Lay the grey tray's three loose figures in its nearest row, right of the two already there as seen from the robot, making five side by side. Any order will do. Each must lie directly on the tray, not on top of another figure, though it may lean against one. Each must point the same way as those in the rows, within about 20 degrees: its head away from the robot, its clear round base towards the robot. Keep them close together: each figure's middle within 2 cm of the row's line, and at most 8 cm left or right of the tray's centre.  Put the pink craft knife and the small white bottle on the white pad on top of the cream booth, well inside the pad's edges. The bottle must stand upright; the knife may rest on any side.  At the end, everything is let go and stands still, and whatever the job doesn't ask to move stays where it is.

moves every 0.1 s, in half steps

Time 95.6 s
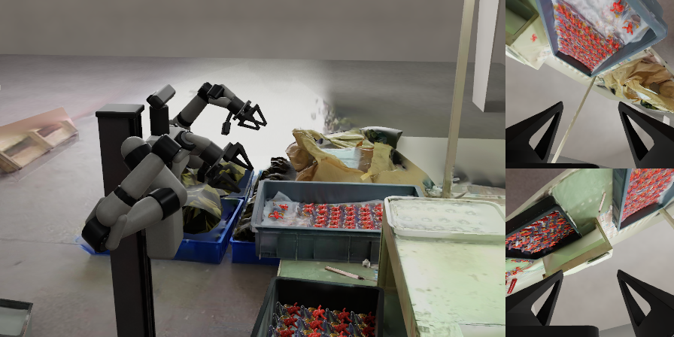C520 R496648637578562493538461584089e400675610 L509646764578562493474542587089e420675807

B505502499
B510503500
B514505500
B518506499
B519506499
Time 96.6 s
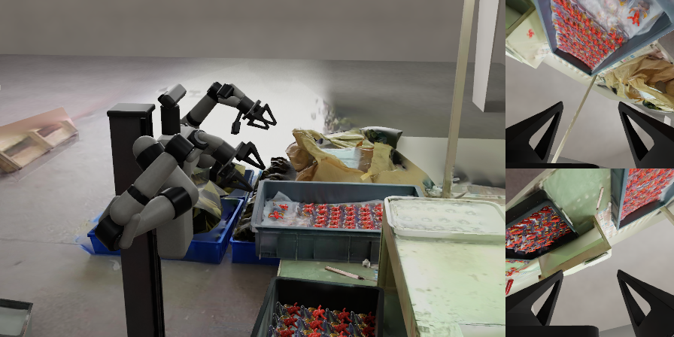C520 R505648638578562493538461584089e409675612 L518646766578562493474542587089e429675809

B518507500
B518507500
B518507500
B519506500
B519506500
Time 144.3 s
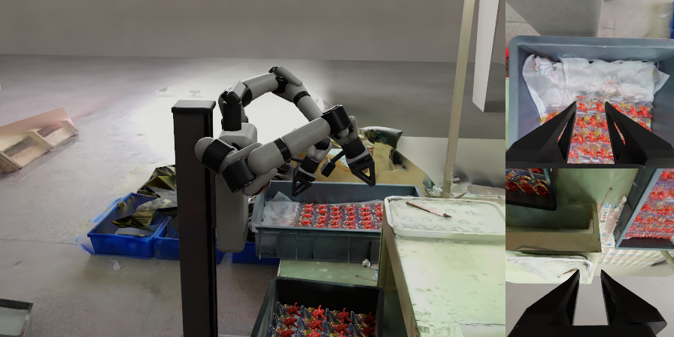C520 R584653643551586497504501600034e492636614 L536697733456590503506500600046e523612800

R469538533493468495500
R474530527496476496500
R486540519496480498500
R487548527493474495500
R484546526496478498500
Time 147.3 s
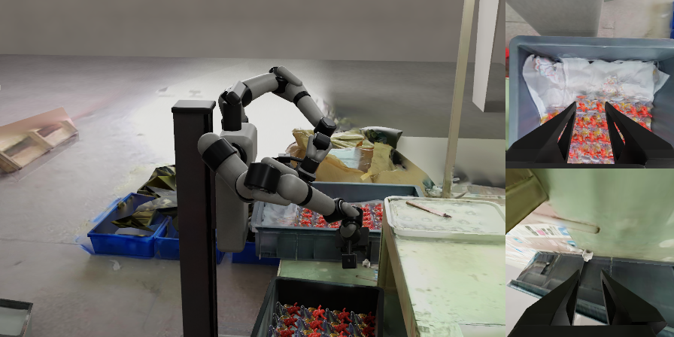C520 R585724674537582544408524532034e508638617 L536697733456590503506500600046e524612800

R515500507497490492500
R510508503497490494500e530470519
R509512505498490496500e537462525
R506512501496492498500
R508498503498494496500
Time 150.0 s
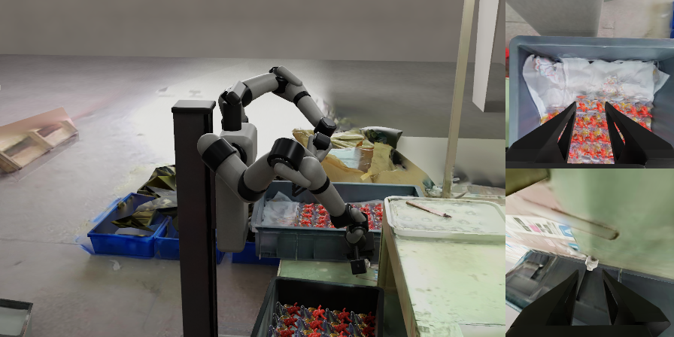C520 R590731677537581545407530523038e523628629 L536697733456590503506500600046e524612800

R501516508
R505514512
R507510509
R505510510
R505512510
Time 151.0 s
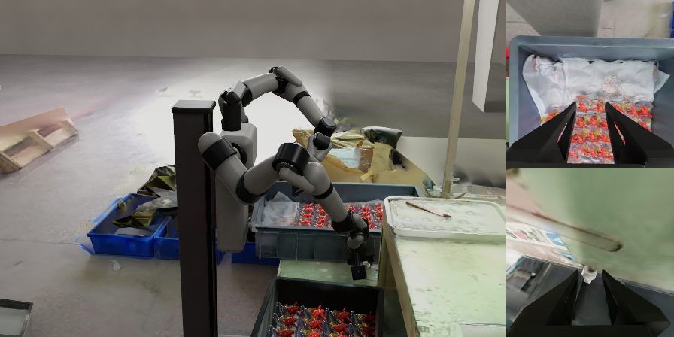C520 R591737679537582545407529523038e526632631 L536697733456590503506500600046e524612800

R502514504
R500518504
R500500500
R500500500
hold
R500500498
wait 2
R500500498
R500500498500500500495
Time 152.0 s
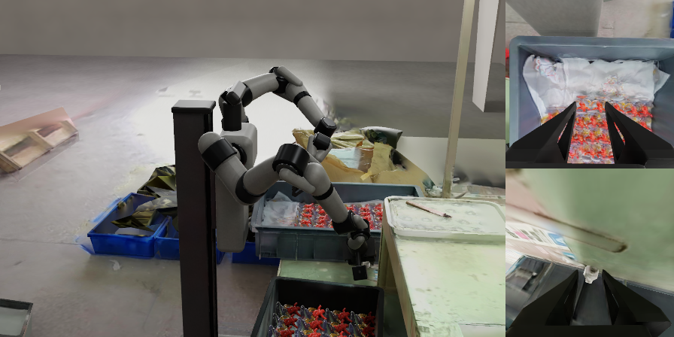C520 R592737679537581545407529523039e526632631 L536697732456590503506500600046e524612800

R498500500500500500495
R498500500500500500492
R500500500500500500492
R500500502500500500492
R500500500500500500492
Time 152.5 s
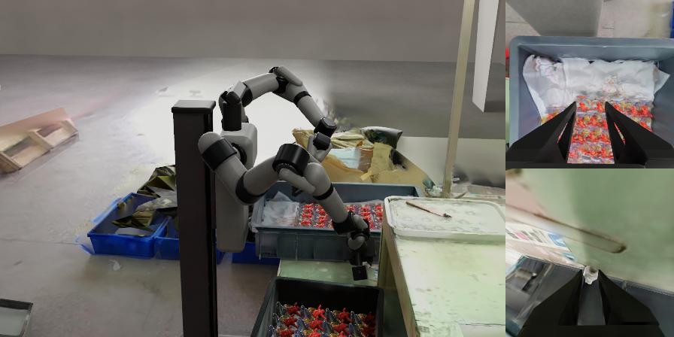C520 R592737679537581545407529523026e526632631 L536697732456590503506500600046e524612800

R500498500500500500492
R500498500500500500492
R500500500500500500495
R498500502500500500492
R500500502500500500495
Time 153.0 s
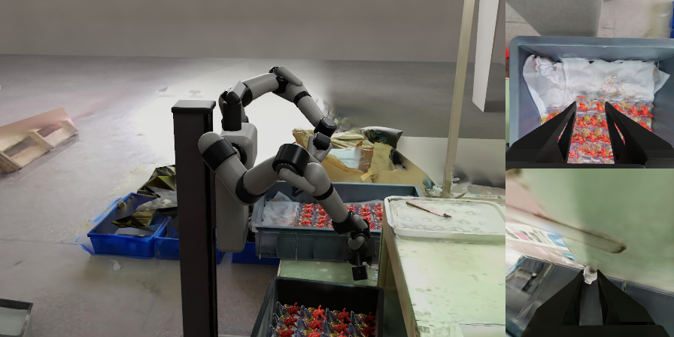C520 R592737679537581545407529523021e526632631 L536697732456590503506500600046e524612800

R500500500500500500495
R500500500500500500506
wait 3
R488458481500504500500
R474416462500508500500
R492378459502522498500
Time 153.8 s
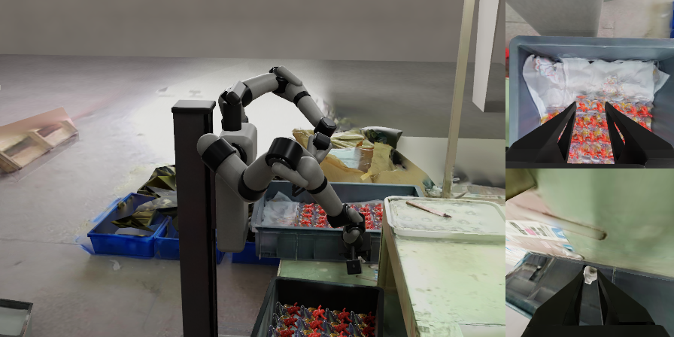C520 R588728675538582543408528528021e520625628 L536697732456590503506500600046e524612800

R511366469502532496500
R512368479502538496500e437412508
R508376477502538498500e437416514
R508384477502540498500
R508388479502540496500
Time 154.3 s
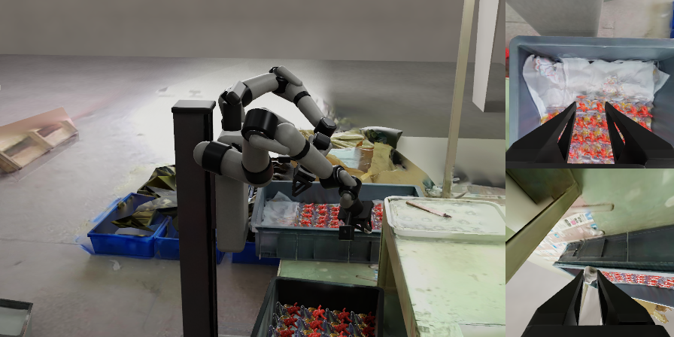C520 R589701669549581531421527554021e505607629 L536697732456590503506500600046e524612800

R504394481502540498500
R504394479500540498500
R504394478500542498500e445464516
R502396478500542498500e447470513
R506400479504540496500
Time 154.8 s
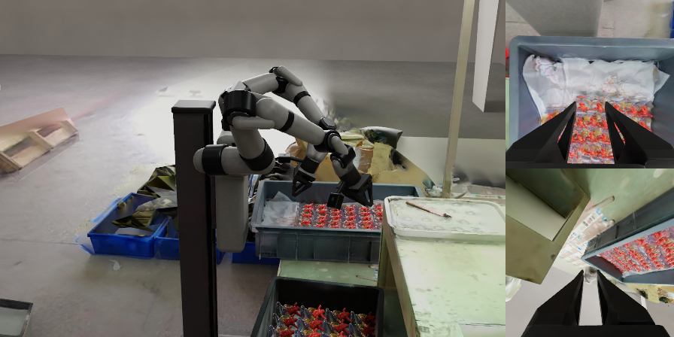C520 R588676663556582510448525582021e491596634 L536697732456590503506500600046e524612800

R510396475501540494500
R512410463500540498500
R514420456498540498500e485474530
R518434444498542498500e496484522
R520444440500540498500
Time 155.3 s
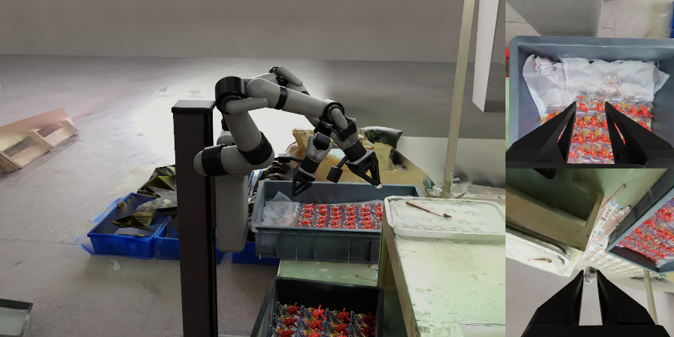C520 R591657653557581490481525595021e487589642 L536697732456590503506500600046e524612800

R525460433500538498500
R525474429500536500500
R520488442500528502500
R520500438502526502500e527510493
R523504431502528502500e533516485
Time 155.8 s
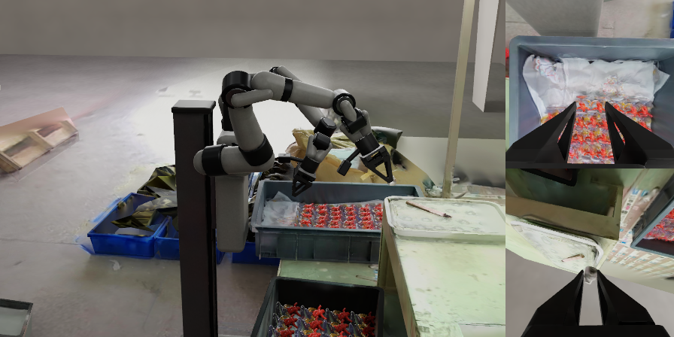C520 R597650638553581475506526596021e492587646 L536697732456590503506500600046e524612800

R527506427502528502500
R527508429502528502500
R527506427502528502500
R525508425502530502500e540528482
R525510425500530502500e542534476
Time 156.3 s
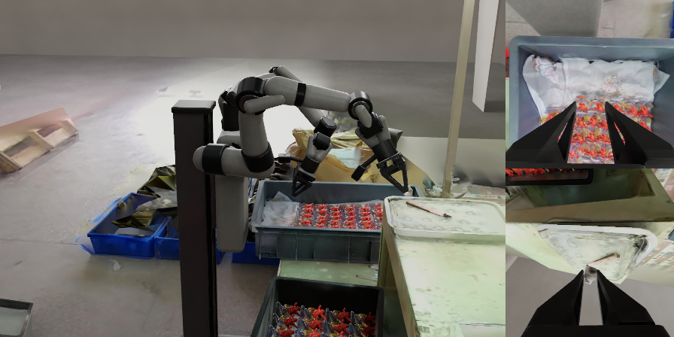C520 R603650619545581463530525592021e501591644 L536697732456590503506500600046e524612800

R527512433502526502500
R524508439502524500500
R518504458500518500500e529526485
R515514470500512502500e522532476
R516524478504508500500
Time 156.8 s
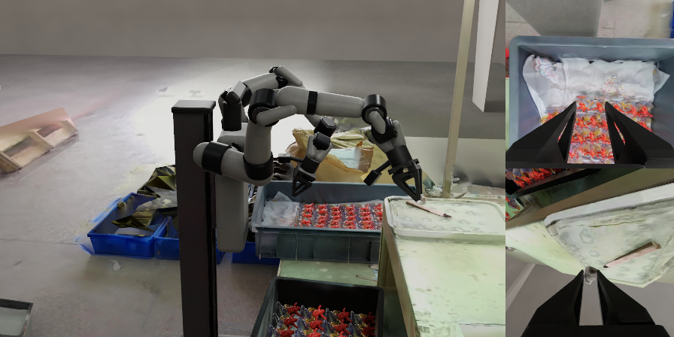C520 R609652608539582457543525587021e509598641 L536697732456590503506500600046e524612800

R512530477502508500500
R510522483502508500500
R511512485500506500500
R509508489e508524481
R505512493e502524476
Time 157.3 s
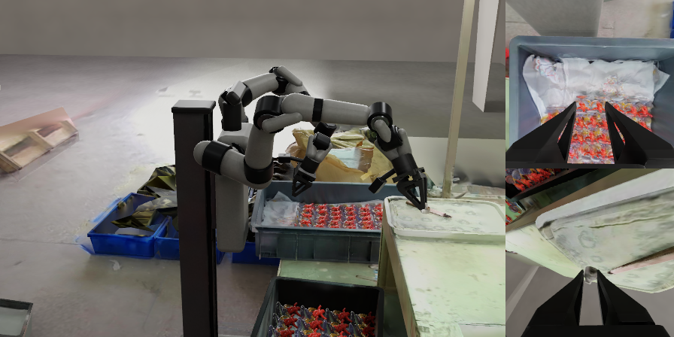C520 R611656606537582456546525585021e513602639 L536697732456590503506500600046e524612800

R504516496
R499518490
R501516492
R501508494500502498521
R499506494500502498521e497510488
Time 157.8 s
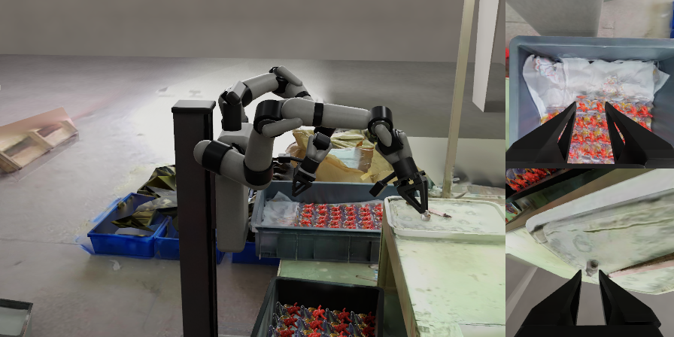C520 R611658605537582457547524585034e512604637 L536697732456590503506500600046e524612800

R499504494500502500514e497508490
R502502496
hold
hold
hold
hold
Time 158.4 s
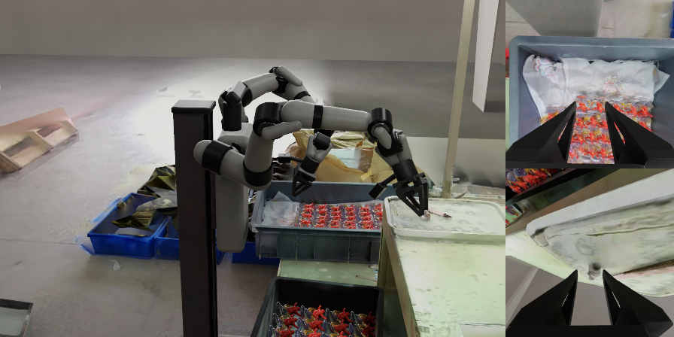C520 R611659604537582457547524585041e512605636 L536697732456590503506500600046e524612800

hold
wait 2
R487470515
R475442531
R470418541
R470414537
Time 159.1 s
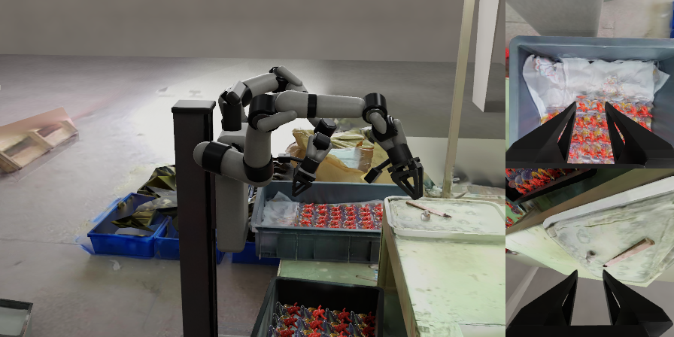C520 R608648611537582457547523585041e508600638 L536697732456590503506500600046e524612800

R478454518e478484502
R491486507e491500493
R496506500
R496508500
hold
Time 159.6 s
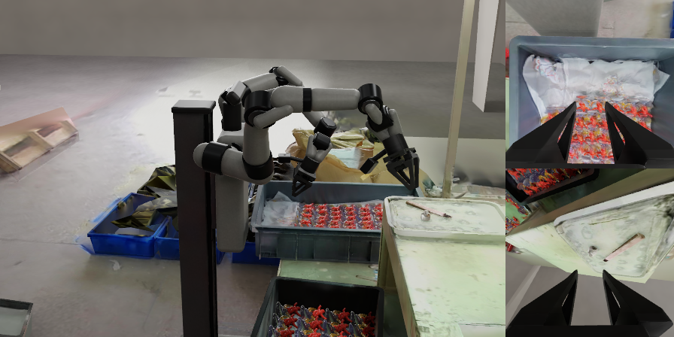C520 R605644612537582456548524585041e506598638 L536697732456590503506500600046e524612800

hold
hold
hold
hold
hold
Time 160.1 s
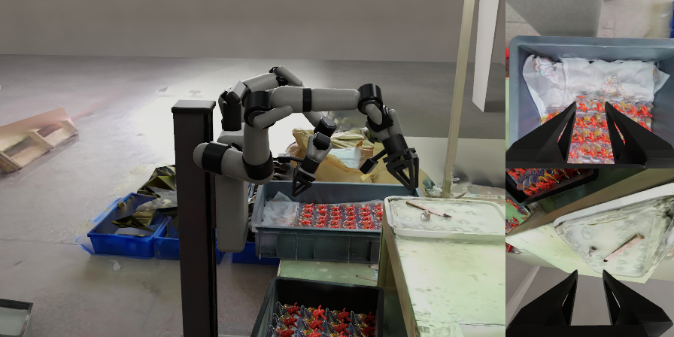C520 R605644612537582456548524585041e506598638 L536697732456590503506500600046e524612800

hold
hold
hold
hold
hold
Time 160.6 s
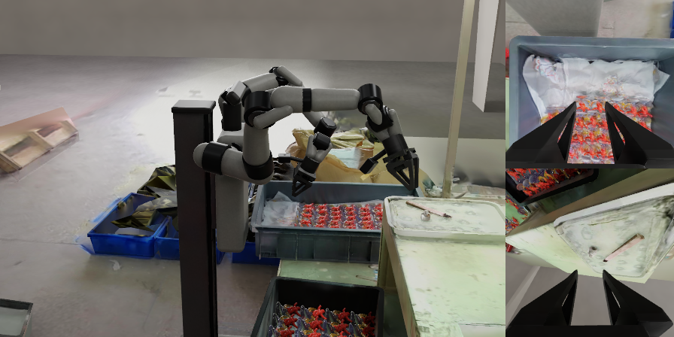C520 R605644612537582456547524585041e506598638 L536697732456590503506500600046e524612800

hold
hold
hold
